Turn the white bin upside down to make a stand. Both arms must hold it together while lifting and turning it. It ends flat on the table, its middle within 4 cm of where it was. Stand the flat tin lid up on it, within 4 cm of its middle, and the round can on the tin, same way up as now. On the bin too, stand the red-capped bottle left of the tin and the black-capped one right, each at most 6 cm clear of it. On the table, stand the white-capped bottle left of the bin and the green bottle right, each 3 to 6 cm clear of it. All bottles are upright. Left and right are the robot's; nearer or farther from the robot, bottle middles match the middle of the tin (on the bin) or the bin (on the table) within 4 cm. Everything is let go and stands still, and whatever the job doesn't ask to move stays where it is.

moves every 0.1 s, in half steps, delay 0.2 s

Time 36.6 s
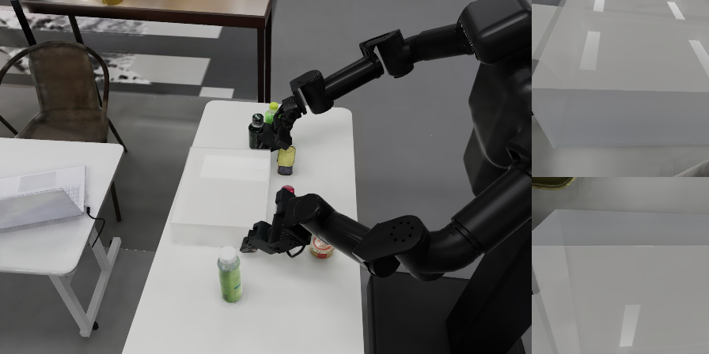C544 R490758530447583481415447507000e596674553 L483759441439575526577564495000e571675377

R500498485 L504490524
R501494504 L501486504
R502488523 L499480487
R507452527 L502446484
R509418527 L504416485
R507414519493514504514 L501416488512490503514
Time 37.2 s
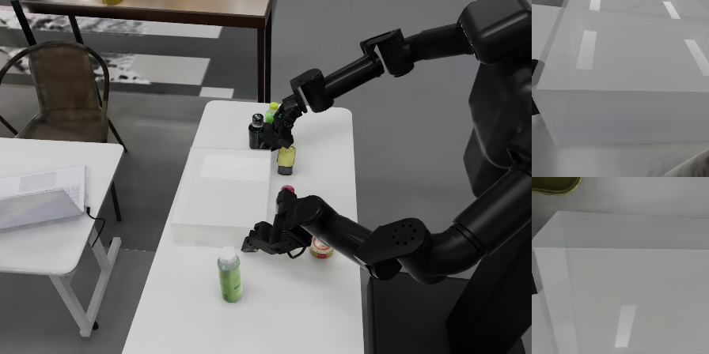C544 R491758530448583479415448506000e597674554 L484758441440575529577564494000e571674375

R510430515484524506509 L499434487523482506508
R523452515480530505516 L503460476528476504511
R527460514481532503510 L506474471529476502505
R534468512481532503517 L503484466528474504511
